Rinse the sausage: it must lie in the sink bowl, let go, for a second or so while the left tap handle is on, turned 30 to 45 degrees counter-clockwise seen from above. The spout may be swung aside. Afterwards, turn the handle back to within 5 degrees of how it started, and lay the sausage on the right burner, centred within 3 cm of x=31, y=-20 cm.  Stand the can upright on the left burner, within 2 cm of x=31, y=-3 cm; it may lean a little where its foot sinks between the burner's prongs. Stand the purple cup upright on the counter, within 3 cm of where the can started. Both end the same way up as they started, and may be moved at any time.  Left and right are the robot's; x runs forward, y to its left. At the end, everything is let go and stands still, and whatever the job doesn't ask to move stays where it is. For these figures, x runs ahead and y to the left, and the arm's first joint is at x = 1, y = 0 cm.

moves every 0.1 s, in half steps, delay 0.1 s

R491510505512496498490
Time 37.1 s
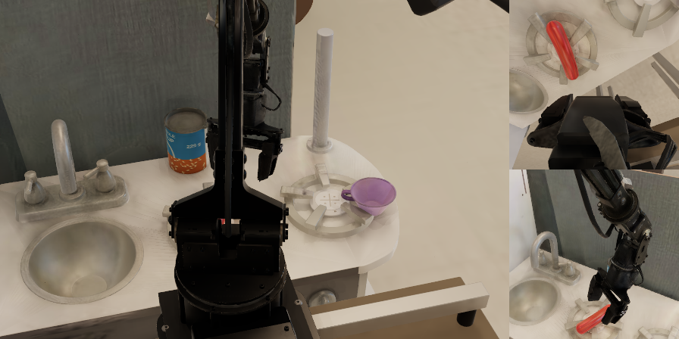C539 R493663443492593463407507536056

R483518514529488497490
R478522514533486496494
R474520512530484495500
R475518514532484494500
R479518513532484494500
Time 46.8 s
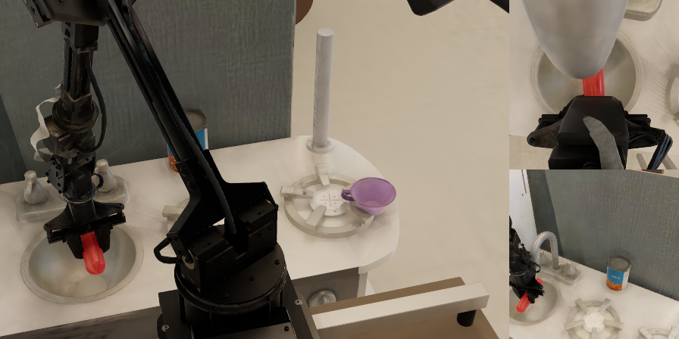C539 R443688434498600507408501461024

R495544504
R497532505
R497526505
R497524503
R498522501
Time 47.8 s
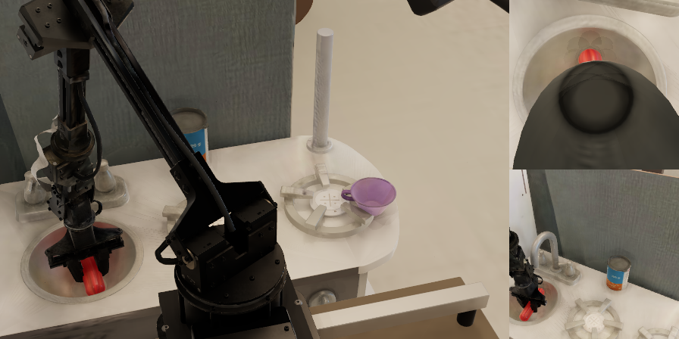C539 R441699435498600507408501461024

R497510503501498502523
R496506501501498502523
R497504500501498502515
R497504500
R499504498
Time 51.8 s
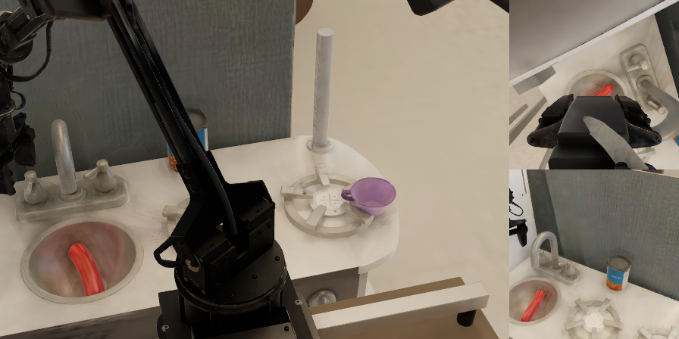C539 R422661442499600500482500402055

R492514559500480497500
R494524563499474498500
R497524558499480498500
R506542544499490496500
R507554533499494496500
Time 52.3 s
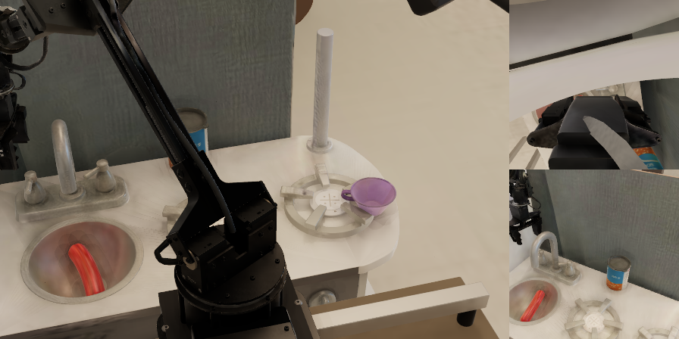C539 R418664456499600500501500400055

R509552523
R512546514
R511540507
R510534505
R508526506
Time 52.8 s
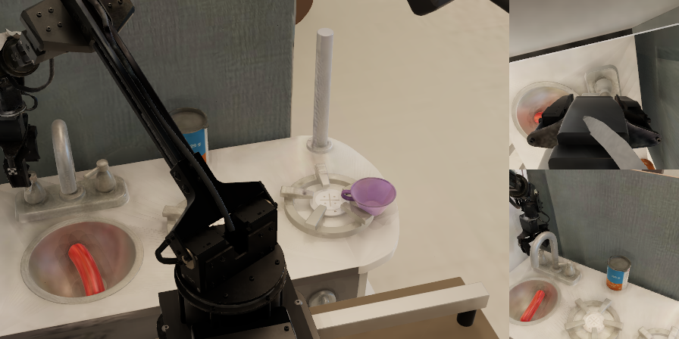C539 R419676460500600498503498400055

R504520505
R505516503
R505516503
R507514505
R505516503
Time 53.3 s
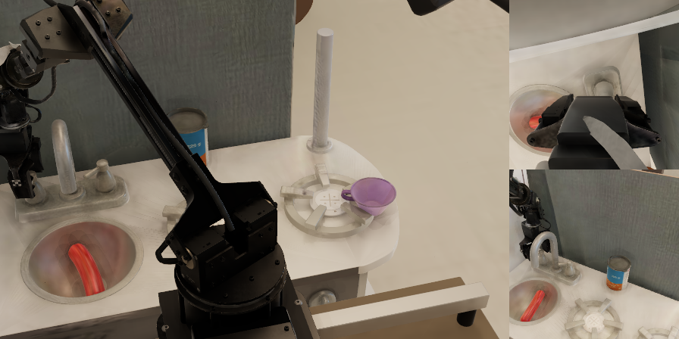C539 R420681460500600498503498400055

R505516503
R504508502500498500478
R504502505500498500478
R504500505502500499488
R504498502502500499493
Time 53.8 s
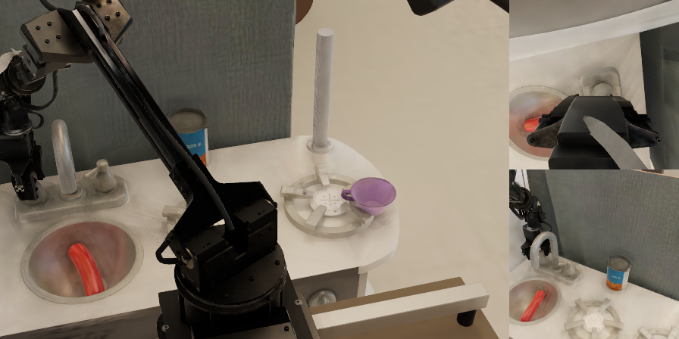C539 R420683461500600499504499400042

R504500502500500500493
R504500499499500498493
R504500502
R504500502
R504500502
R504500502
R504500502
R504500502
R504500502
R504500502
R507500502
R504500502
R503498503
R504500502
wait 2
R504500502
R504500502
hold
R504500502502484499490
R505498503502470499490
R504500502500466500490
R505498503500464500490
R505498503500464500490
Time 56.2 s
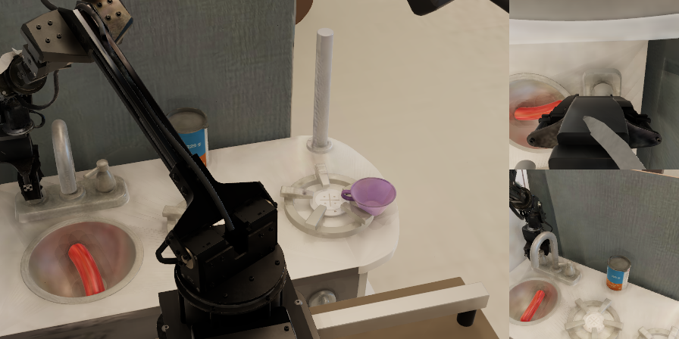C539 R420683461500600499525499403042

R505500503500466500490
R505500503500466500490
R505500503500466500490
R504498505500466500490
R504498505500466500490
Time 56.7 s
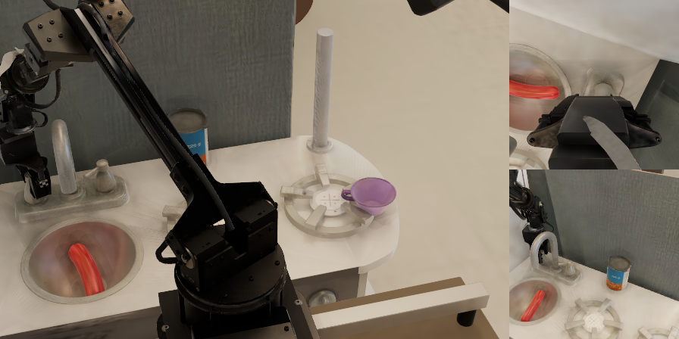C539 R421683462501600499556499417042

R504500502500482500490
hold
hold
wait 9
R500498500500516500490
R497500497499532498490
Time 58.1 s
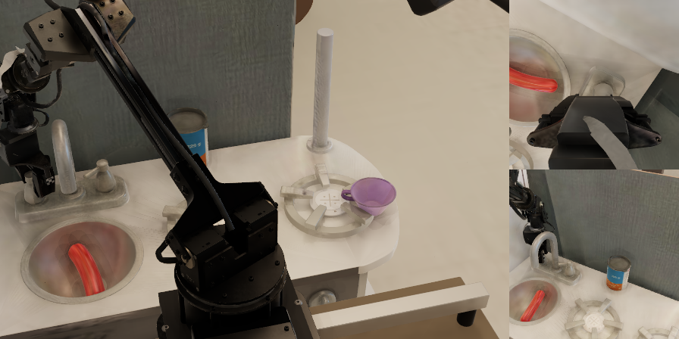C539 R421683462500600499563499422042

R496500498500538500490
R499500496500538500490
R497500497500536500490
R499500498500536500490
R499500498500538500490
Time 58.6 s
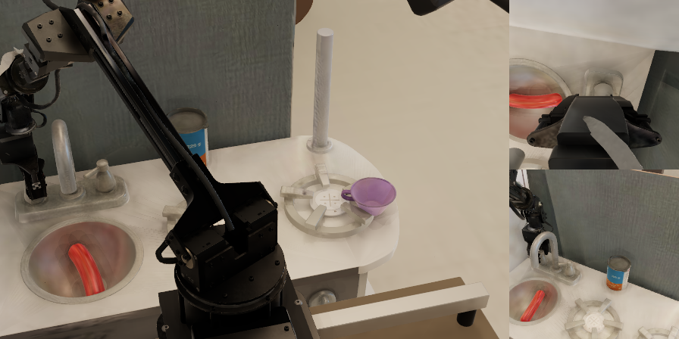C539 R421683461500600499536499407042

R497500500500536500490
R494498500502536499490
R499500498499538498490
R500500497499520498490
hold
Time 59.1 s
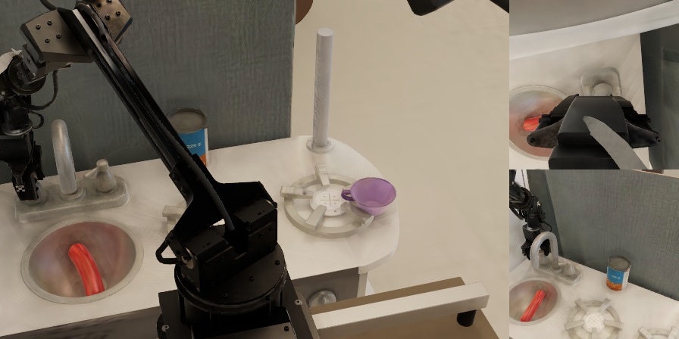C539 R420683461500600499504499400042

hold
hold
hold
hold
R500500500500502500516
R500500500500500500516
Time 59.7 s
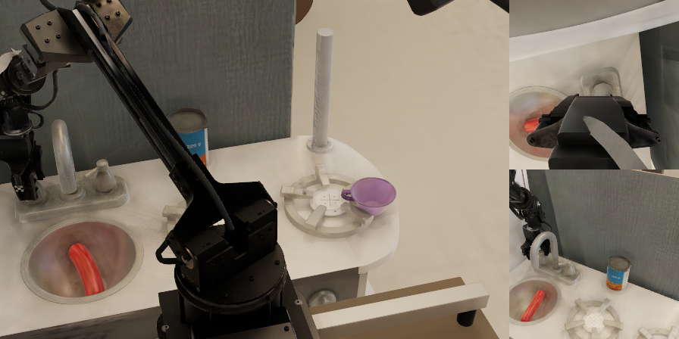C539 R420683461500600499503499400043

R500500500500500500511
hold
hold
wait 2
R499474498
R499450498
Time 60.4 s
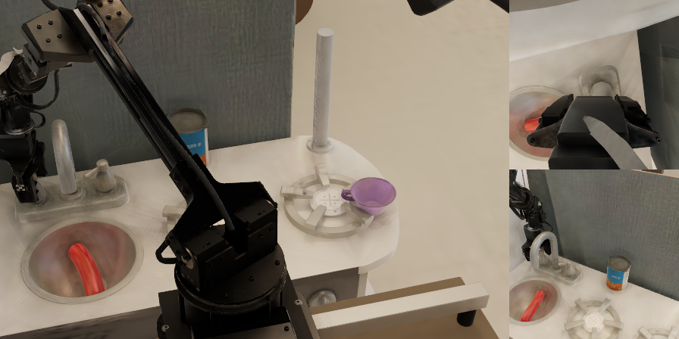C539 R420683461500600499502499400055

R496418498
R496390501
R497380500
R497380500
R533406508
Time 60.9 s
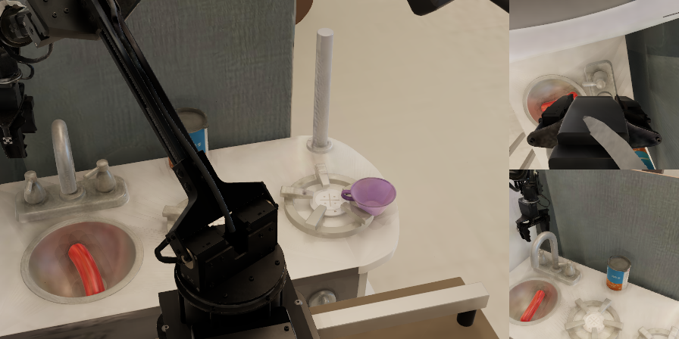C539 R420658460501600497502497400055

R570430517
R585458522
R585486525
R578498520
R547498512
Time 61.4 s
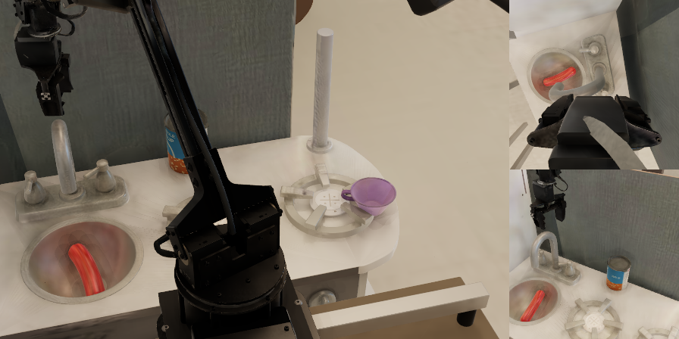C539 R435649465500600498502498400055

R547502515501506504500
R557510520502508509500
R568514521502510512500
R550508515501510507500
R548510517501512507500
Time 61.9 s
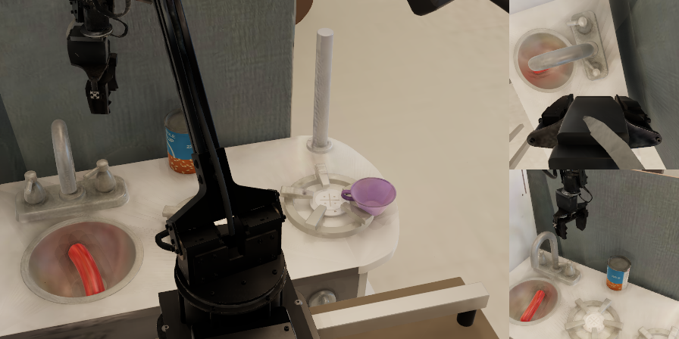C539 R449652469496600499497499400055

R552518521503512513500
R562524523502514514500
R547518515499512508500
R548518517499512508500
R555524519500512513500
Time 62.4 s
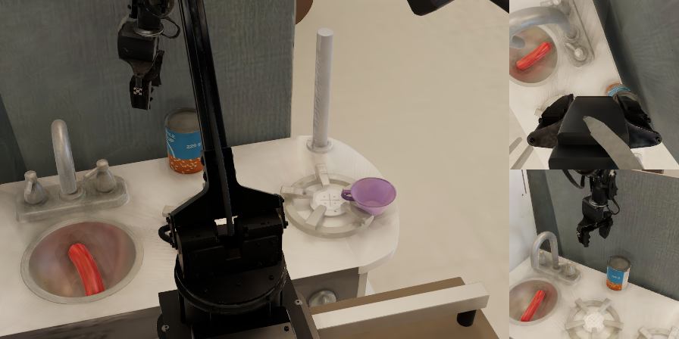C539 R461654475487599503486502401055

R564532522499514514500
R549522514499512508500
R550522515502512509500
R552526521502512514500
R562532523499516514500
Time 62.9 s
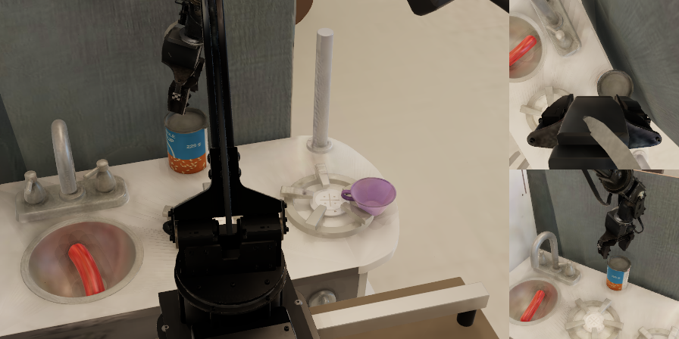C539 R473660479476597505478500402055

R546522516499512508500
R533534514502508506500
R521548516502506506500
R519554510498504504500
R512540505498502504500
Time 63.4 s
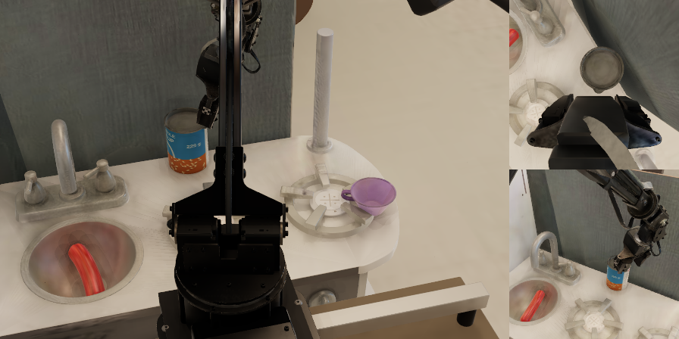C539 R482669483472596507471499404055

R507532505
R502528506
R497526503
R496522501
R496516501
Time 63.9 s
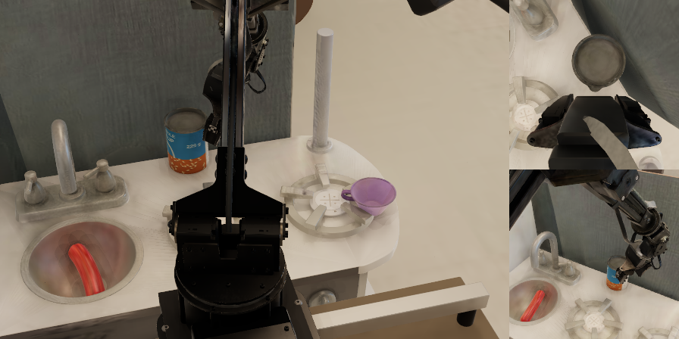C539 R484677484471595507470498405055

R497514503
R497514503
R496516501
R497516503
R497510503
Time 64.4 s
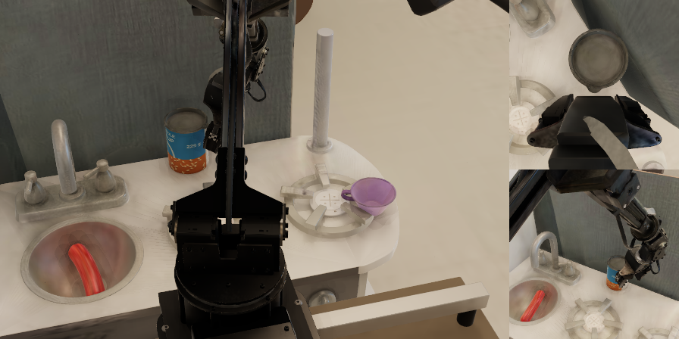C539 R484680484471595507470498405055

R496504501
hold
R496500501
R496500501
R496500501
hold
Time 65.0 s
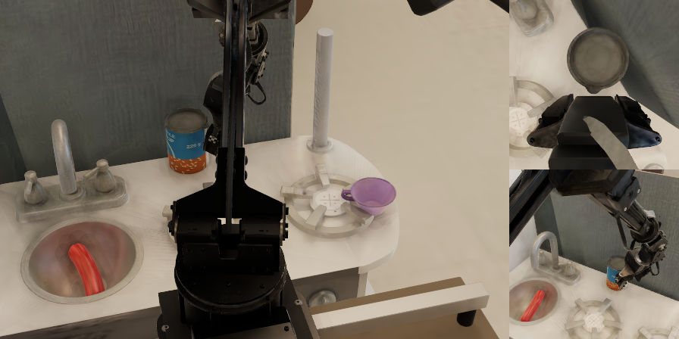C539 R483680484470595507470498405055

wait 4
R487504500
R474504504
R480504501
R479502503
R475502505
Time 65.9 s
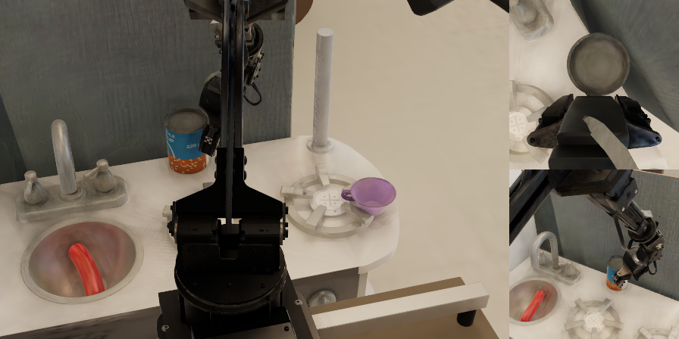C539 R481681485470595508470498405055

R481502503
R483502504
R483500504
R483502504
R481502503
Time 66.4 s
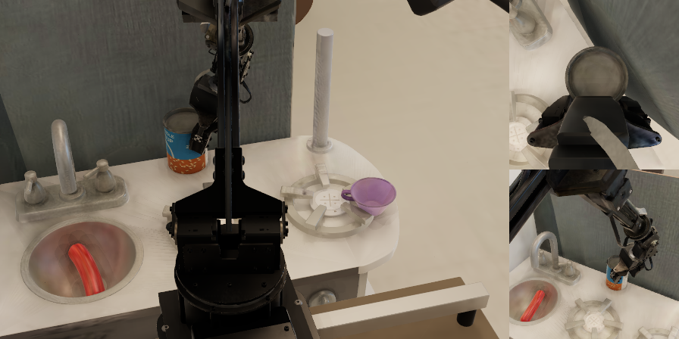C539 R478681486470595509469499405055

R483502501
R483500501
R488500502
R493500498
R496502498500500500491
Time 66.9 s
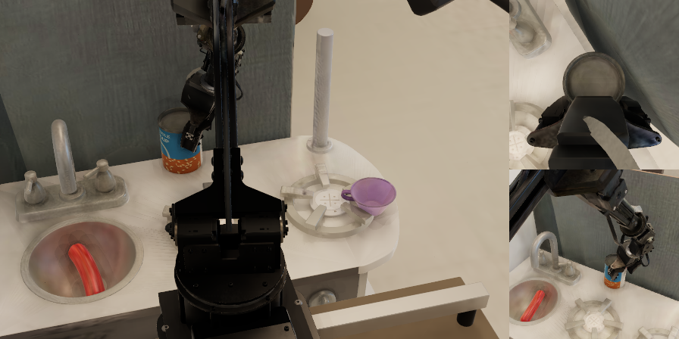C539 R475681487470595509469499405056

R499502498499500498491
R497502497499500498492
R496502495499500498493
R497502497497500500493
hold
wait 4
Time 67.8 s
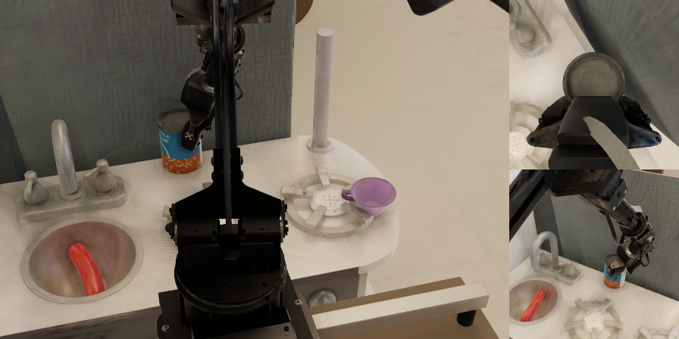C539 R475681487470595509468499405055

R499474493
R502450487
R513434460500500500490
R523420441504504499490
R529444433504506499490
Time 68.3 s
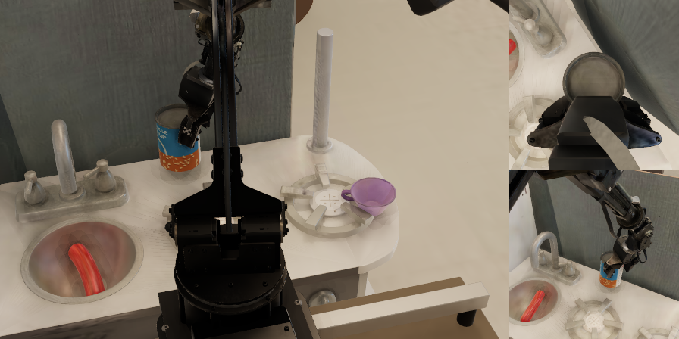C539 R475674480470595506468496405055

R531472437506506500490
R535490436503506500490
R526492457501506502490
R525490458501508502490
R530492446503508500490
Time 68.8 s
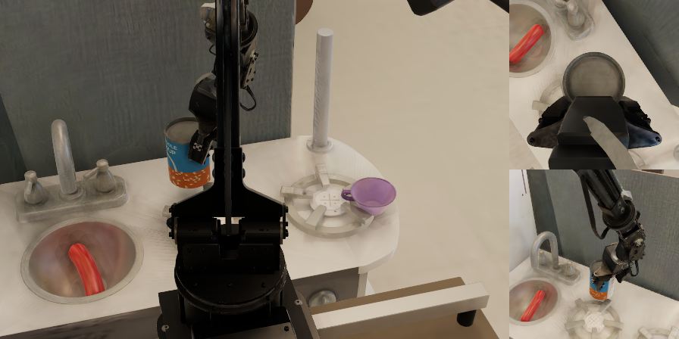C539 R480670464471595508466497406055

R532494439501506502490
R527492458503506500490
R522500468503506500490
R518508472
R519510473500506500490
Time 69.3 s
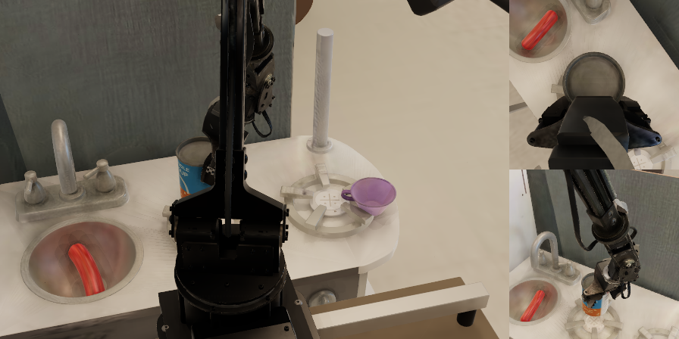C539 R485670453471595509464498407055

R517508477500506500490
R513504484
R510504494
R507510499
R507512499
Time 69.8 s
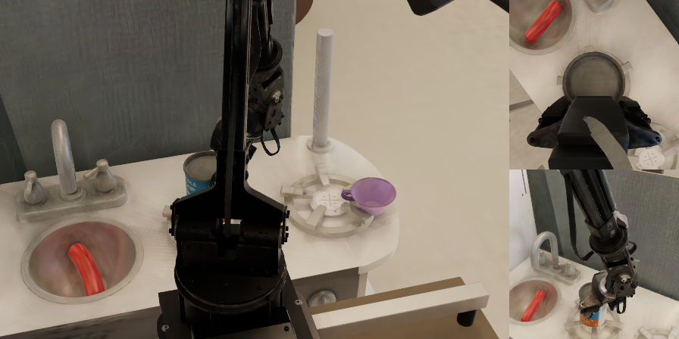C539 R487673450471595510462498407055

R506506500
R504510499
R506512500
R506508500
R506502500
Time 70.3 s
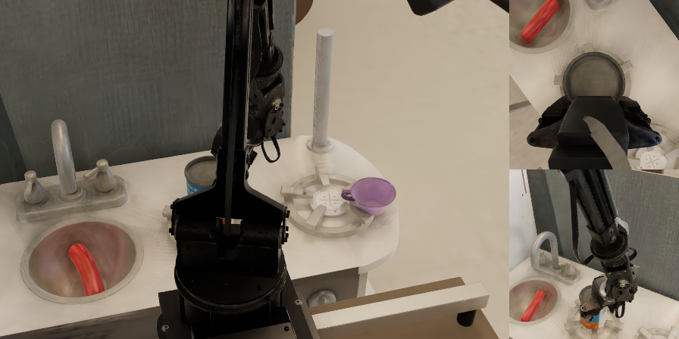C539 R488675449471595510462499407055

R506500500
R504500499502502499514
R504500499
R505500503
R504498502
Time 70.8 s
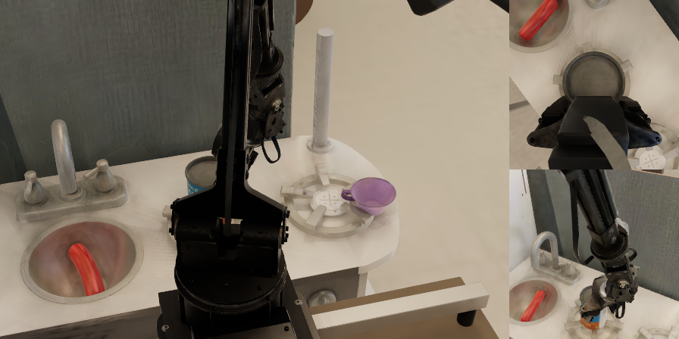C539 R488675450471595511462499407055

hold
hold
R503500500
hold
hold
R503498500
R503498500
R504500499
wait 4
R523498491
R547496481
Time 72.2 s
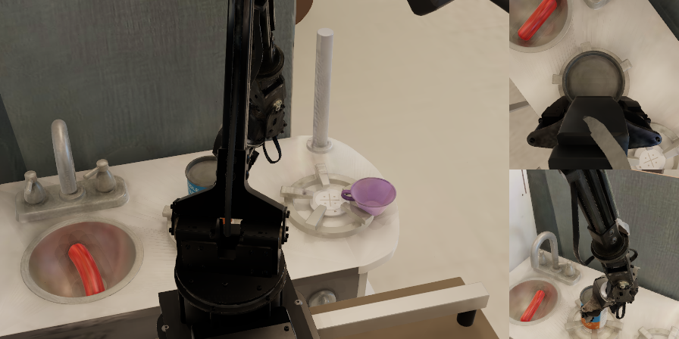C539 R489675449471595511462500407055

R566494488494510502500
R574494500490518503500
R559496505491516502500
R560494515490518501500
R567496517483520501500
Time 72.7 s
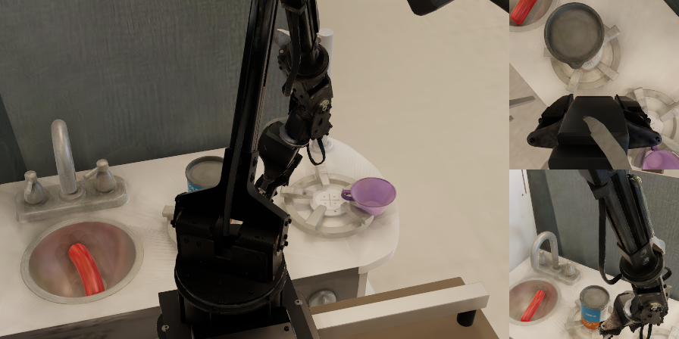C539 R503674448471595508453494412055

R565496518486518502500
R565496518486520502500
R571496518483522501500
R567498517486520502500
R567500517484522503476
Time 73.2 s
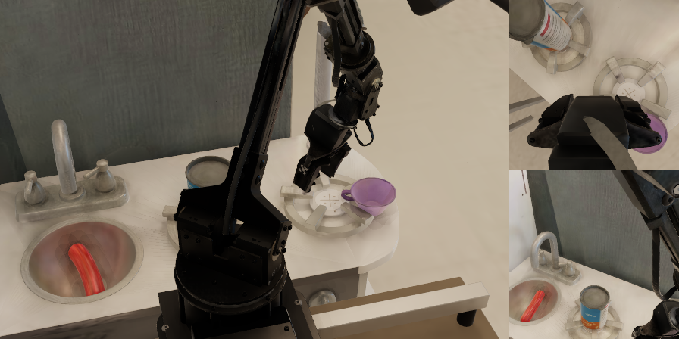C539 R518673453469595500439480423055

R571500516479526503476
R552500511487518500487
R553502510486518502500
R564500514479524503500
R550502510484516500500
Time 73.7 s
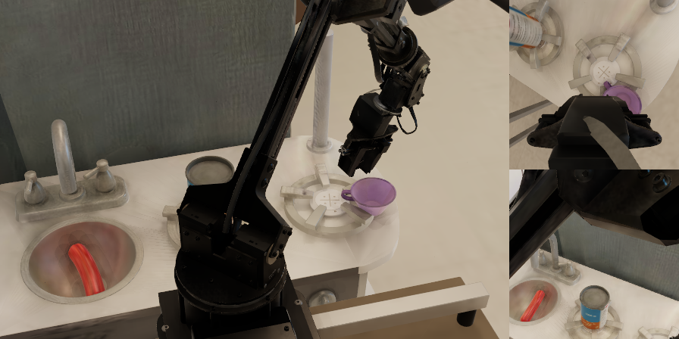C539 R532672457465593493427468440033

R549504505487516500500
R549502508483520501500
R549502511484518500500
R531504502490510501500
R521514500490508501500
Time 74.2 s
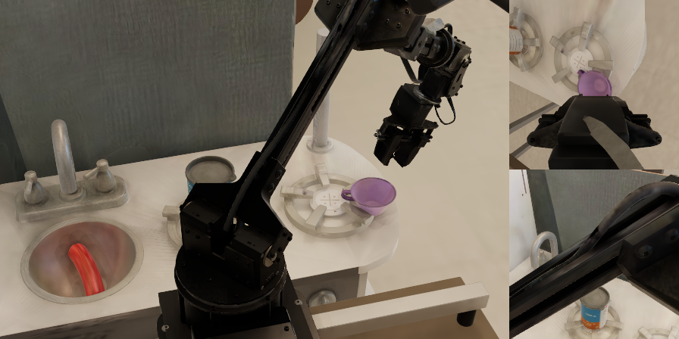C539 R544672460461591488419460457033

R521518500490510501500
R521518500490510501500
R514512498492506499500
R507512496
R499512496
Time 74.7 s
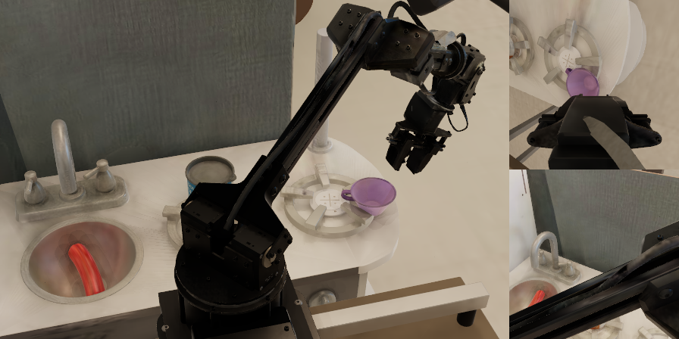C539 R547675461459590485417457464033

R498514494
R496516495
R495516497
R496512495
R496506495
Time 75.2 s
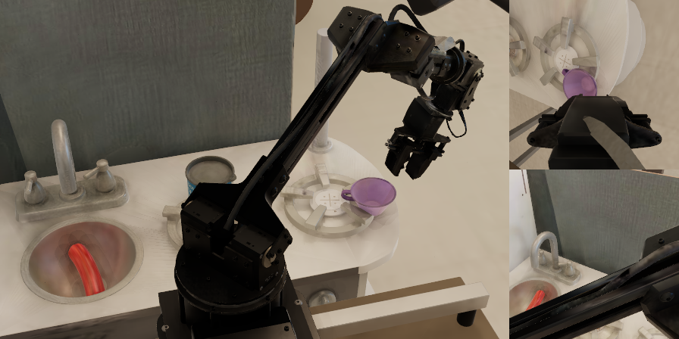C539 R547677461460590486417457465033

R499504498
R499504498
hold
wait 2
R490516498
R479530497
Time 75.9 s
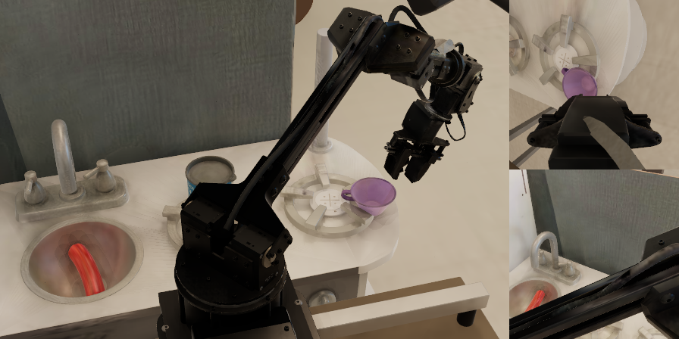C539 R547678460460590485417457465033

R478532495
R480528496
R483522499
R486520499
R490512498498500501468
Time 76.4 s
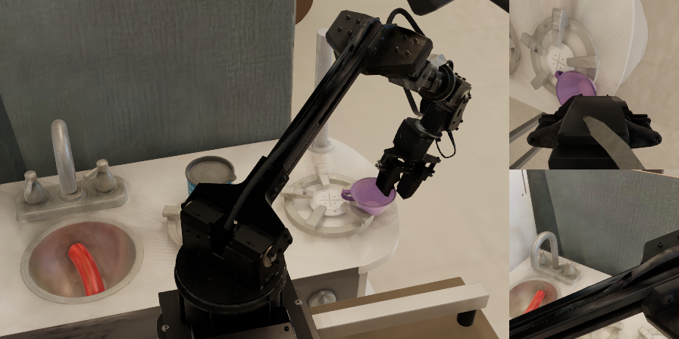C539 R544685459461591485416458466033

R494504500498502501468
R496502501500500500483
R496502501500500500495
R496500501500500500495
R496500501500500500495
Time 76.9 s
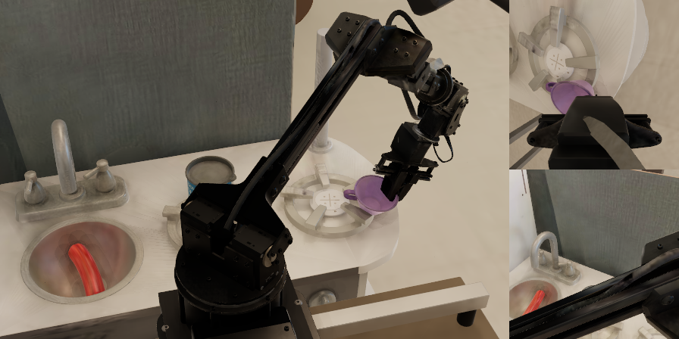C539 R544686458461591484416458466006

R496478501
R496454501
R494448500
R498448504
R500466506
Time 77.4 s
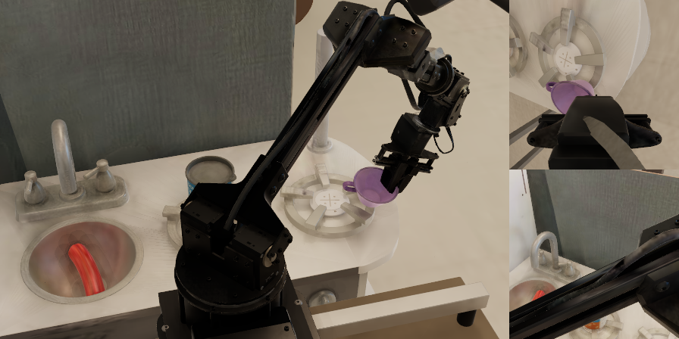C539 R543680458460590484416457467006

R497484503
R496494501
R497494503
R497494503
R497494503
R497494503
R497494503
R497494503
R497494503
R497494503
R497494503
R497496503
R497496503
R498496501
R498496501
R497494503
R498494501
R498496501
R498496501
R498496501
R498496501
hold
R498496501
hold
R474496512500506500495
R449494523501514502495
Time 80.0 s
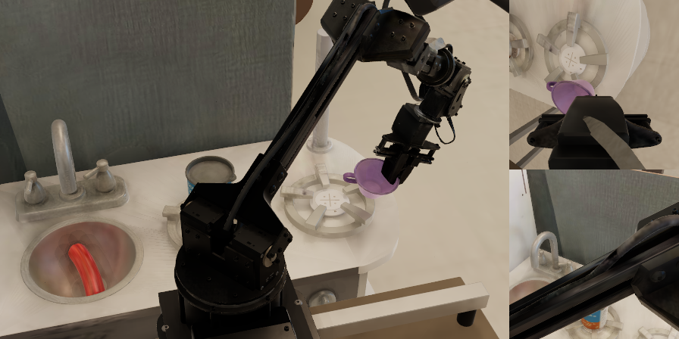C539 R543678458460590484415457468006

R431492530501516502495
R425490532503516500495
R426492534503516500495
R453494522500508500495
R453494522500508500495
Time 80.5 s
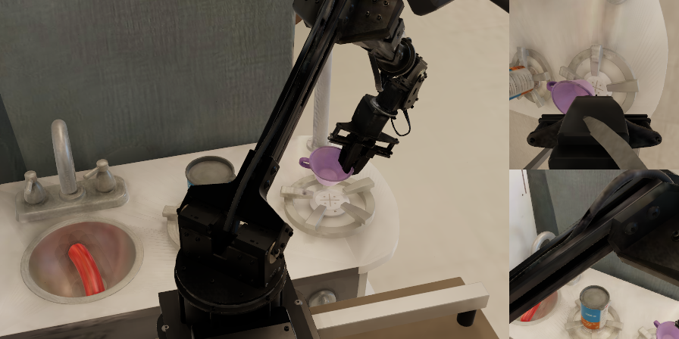C539 R528677464458590489412457481006

R440494528503516500495
R430494528503518500495
R447494521501510502495
R447496521503506500495
R437498528503510500495
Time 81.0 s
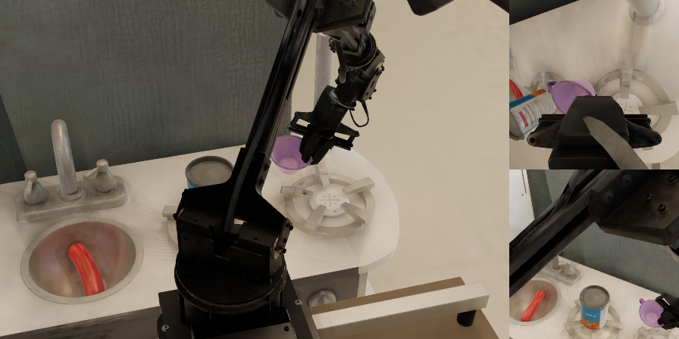C539 R513677470457590495410457493006

R428498530501510502495
R447496521
R443500520
R437504528
R429504531
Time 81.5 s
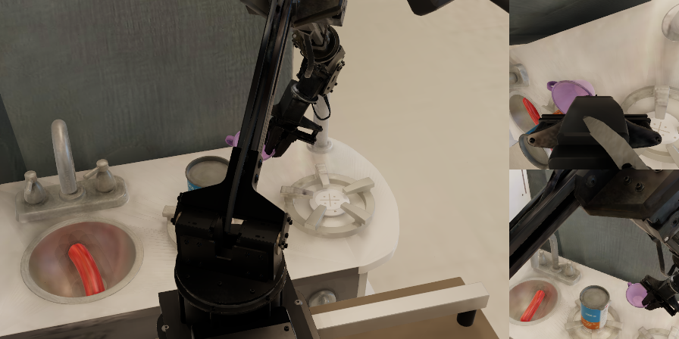C539 R502678475457590497410457498006

R447502521
R444506521
R438510526
R432510529
R446508520
